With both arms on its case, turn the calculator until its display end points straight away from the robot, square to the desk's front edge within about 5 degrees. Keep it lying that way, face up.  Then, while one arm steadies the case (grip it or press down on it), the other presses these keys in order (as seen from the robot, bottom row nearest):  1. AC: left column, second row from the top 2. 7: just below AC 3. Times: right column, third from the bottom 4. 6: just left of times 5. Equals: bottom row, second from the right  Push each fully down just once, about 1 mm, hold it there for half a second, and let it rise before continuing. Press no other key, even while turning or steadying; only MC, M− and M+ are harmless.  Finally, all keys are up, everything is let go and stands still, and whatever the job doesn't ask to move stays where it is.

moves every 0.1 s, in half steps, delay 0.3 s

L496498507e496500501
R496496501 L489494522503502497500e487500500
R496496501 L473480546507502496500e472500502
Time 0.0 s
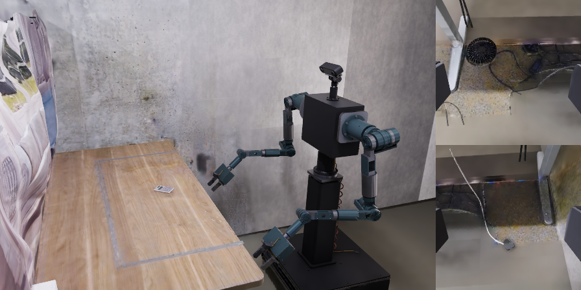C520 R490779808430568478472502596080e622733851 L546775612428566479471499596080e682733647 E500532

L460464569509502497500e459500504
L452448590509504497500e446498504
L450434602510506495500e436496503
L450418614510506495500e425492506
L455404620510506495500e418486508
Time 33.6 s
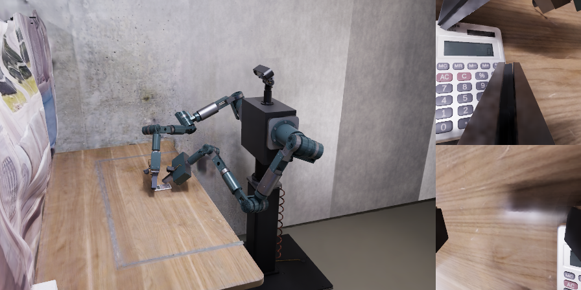C520 R424711669498585448481551584080e461670782 L432714692425565513486465593000e536715632 E500532

L502498492
L502500492
L502500494
L501504498
L500506500
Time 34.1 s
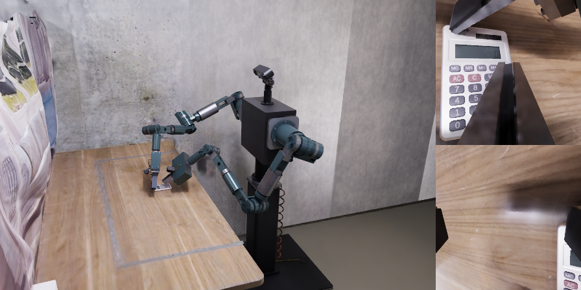C520 R424711669498585448481551584080e461670782 L433713690425565513486465593000e536715630 E500532

hold
hold
hold
hold
L499500502
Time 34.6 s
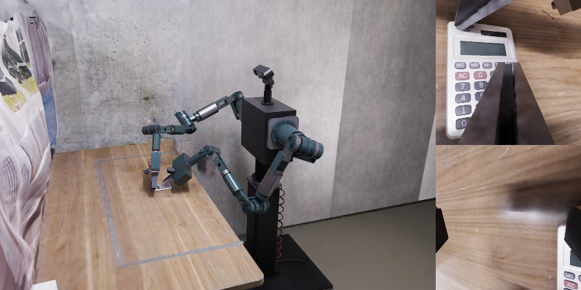C520 R424711669498585448481551584080e461670782 L433714690425565513486465593000e537716630 E500532

L499502502
L499506502
L499510502
L500510500
L500510500
L500506500
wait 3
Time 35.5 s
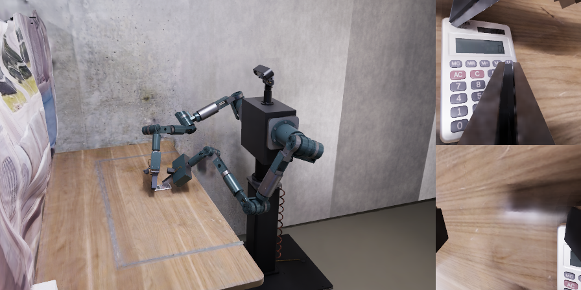C520 R424711669498585448480551584080e461670782 L433715690425564514487465593000e537716630 E500532

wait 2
L500492500
L500482500
L504486501
L506494502
L508496502
L508496502
L505498504
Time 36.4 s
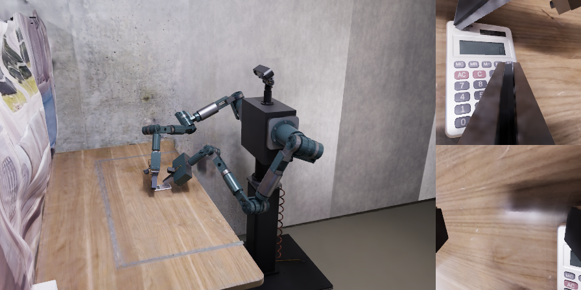C520 R424711669498585448481551584080e461670782 L434714690425565513486465593000e537716630 E500532

L505500504
L508500502
L508500502
L508500502
L506500502
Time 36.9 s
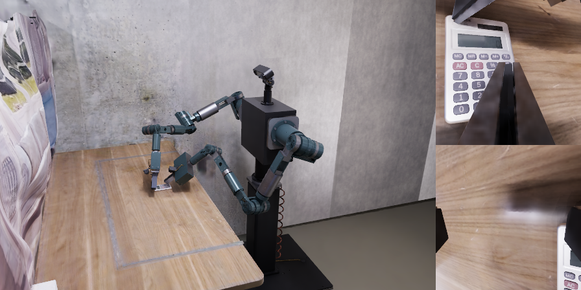C520 R424711669498585448481551584080e461670782 L436713691425565513487465593000e537716630 E500532

L502502501
L499506502
L500504500
hold
hold
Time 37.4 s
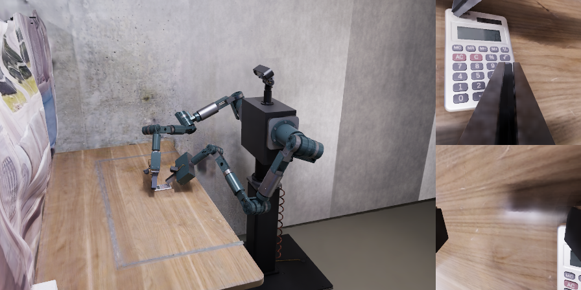C520 R424711669498585448481551584080e461670782 L437714691425565514487465593000e538716631 E500532

hold
L500504500
L500508500
L500510500
L500510500
L500508500
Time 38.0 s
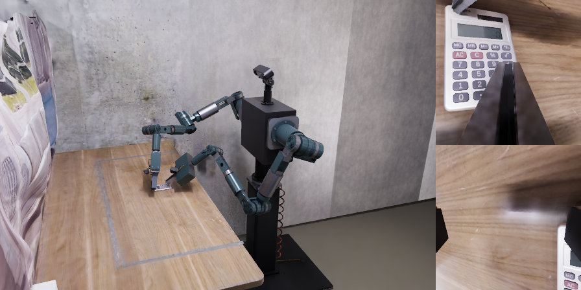C520 R424711669498585448481551584080e461670782 L437714691425565514487465593000e538717630 E500532

L500504500
hold
hold
hold
hold
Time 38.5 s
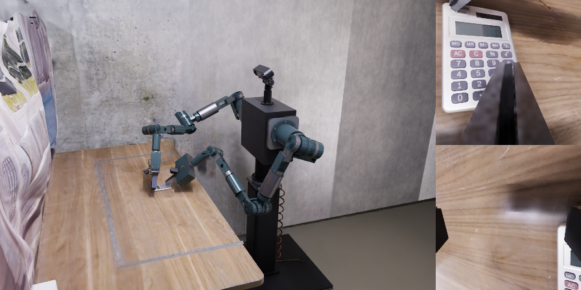C520 R424711669498585448480551584080e461670782 L437715692425564514487465593000e539717630 E500532

hold
L500490500
L500478500
L502472501499500502514
L502472501499500502510
L502484501
R500488500 L504482499500500500534
R500478500 L507476498500500500534
R499474498 L506472502500500500513
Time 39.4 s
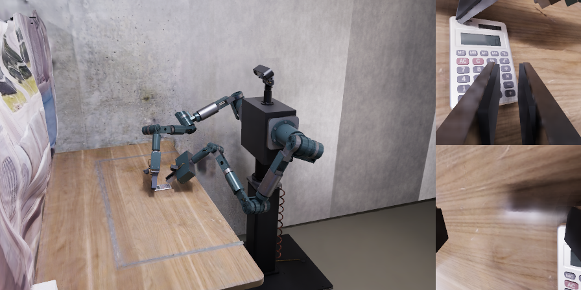C520 R424711669498585448481551584080e461670782 L437711691425565513486466593011e537716631 E500532

R499478498 L506476502
R499476502 L508476500499500502535
R499472504 L509476499499500502535
R496470505 L510476501502500501514
R496472505 L510476501
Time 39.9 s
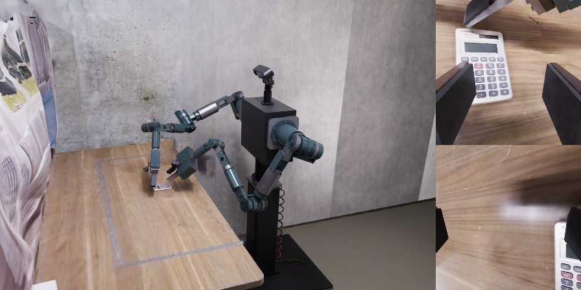C520 R423708670498586449481550585080e461668781 L439705691425565512486466593055e534714632 E500532

R498472506 L508478500e485488493
R499482504e491484510 L504486501e486488490
R498494499e493490508 L500492500
R498496499
hold
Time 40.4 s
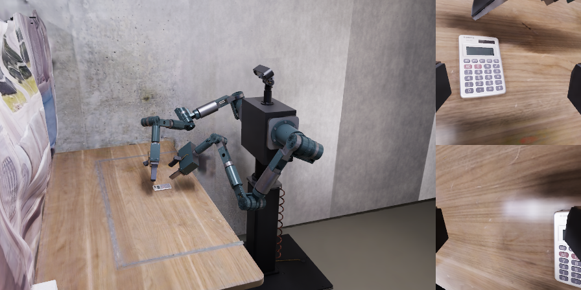C520 R424701672498586449481550585080e460665782 L441699691425565513486465593079e532712633 E500532

hold
hold
hold
hold
hold
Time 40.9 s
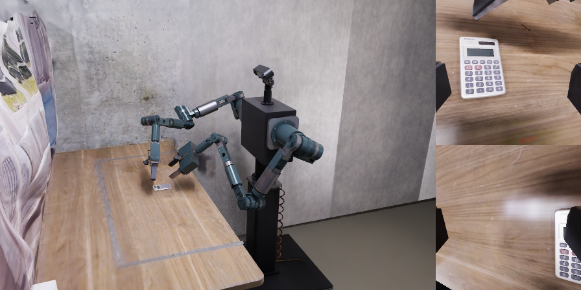C520 R424700672498586449481550585080e459664783 L442699691425565513486465593079e532711632 E500532

hold
hold
hold
hold
hold
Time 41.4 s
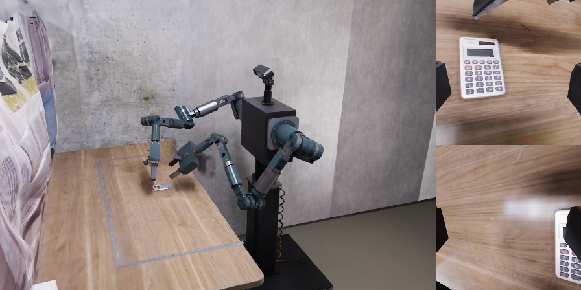C520 R424700672498586449481550585080e459664783 L442699691425565513486465593079e532711632 E500532

hold
hold
hold
hold
hold
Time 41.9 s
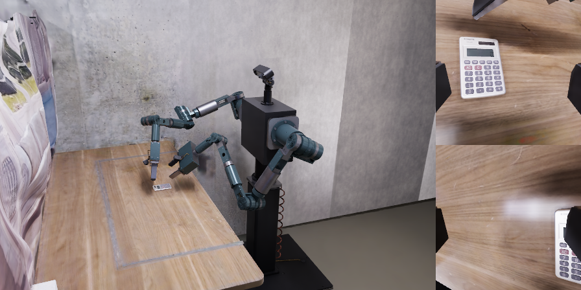C520 R424700672498586449481550585080e459664783 L442699691425565513486465593079e532711632 E500532

done
